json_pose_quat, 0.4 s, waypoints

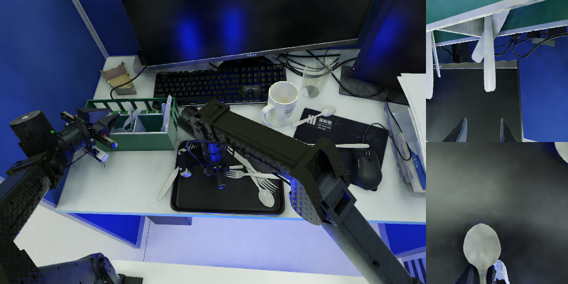R 311 75 15, 0 0 -100, 98 22 0, 14. L 379 337 181, 83 -43 -35, 47 88 6, 26. Camera -2 3 723, 49 11 -87, 7 -99 -9
{"right": {"position": [0.311, 0.075, 0.015], "rotation": [0.003, -0.626, -0.779, 0.000], "gripper": 0.014}, "left": {"position": [0.379, 0.337, 0.181], "rotation": [0.559, 0.218, 0.792, -0.116], "gripper": 0.026}}

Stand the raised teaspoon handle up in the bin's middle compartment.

{"right": {"position": [0.313, 0.067, 0.046], "rotation": [0.167, -0.608, -0.761, -0.155], "gripper": 0.000}, "left": {"rotation": [0.559, 0.218, 0.791, -0.115]}}
